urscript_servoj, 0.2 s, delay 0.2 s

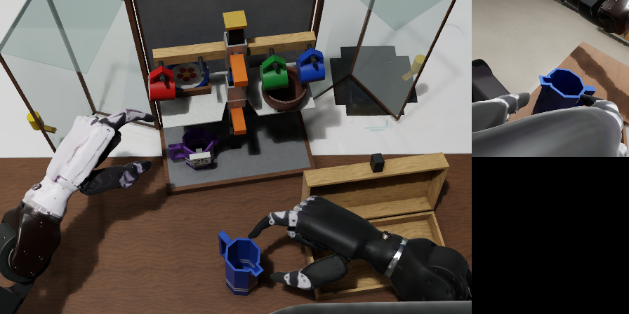R joints -21 -18 18 -19 -17 2 42, 334 15 120, -38 85 -36, 82 49 30, 54, tips -26 83 165, -28 156 171, -36 102 114, -47 103 106, -63 105 95. L joints -26 45 -31 -1 1 -11 11, 475 179 172, 25 -88 -40, 71 -11 70, 55, tips 15 97 155, 12 171 153, 27 113 100, 43 111 100, 65 111 101. Camera 97 54 858, 46 0 -89, 1 -100 0
servoj([-0.3613, -0.3173, 0.3160, -0.3337, -0.2955, 0.0277, 0.7302]) # right
rq_move(100) # right
set_thumb([-0.026, 0.083, 0.165]) # right
set_index([-0.028, 0.156, 0.171]) # right
set_middle([-0.036, 0.102, 0.114]) # right
set_ring([-0.047, 0.103, 0.106]) # right
set_little([-0.063, 0.105, 0.095]) # right
servoj([-0.4525, 0.7845, -0.5459, -0.0189, 0.0155, -0.1916, 0.1984]) # left
rq_move(90) # left
set_thumb([0.015, 0.097, 0.155]) # left
set_index([0.012, 0.171, 0.153]) # left
set_middle([0.027, 0.113, 0.100]) # left
set_ring([0.043, 0.111, 0.100]) # left
set_little([0.065, 0.111, 0.101]) # left

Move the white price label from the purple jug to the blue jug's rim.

rq_move(82) # right
set_thumb([-0.026, 0.084, 0.165]) # right
servoj([-0.4655, 0.8174, -0.5888, -0.0748, 0.3044, -0.1671, 0.2461]) # left
rq_move(96) # left
set_thumb([0.015, 0.098, 0.155]) # left
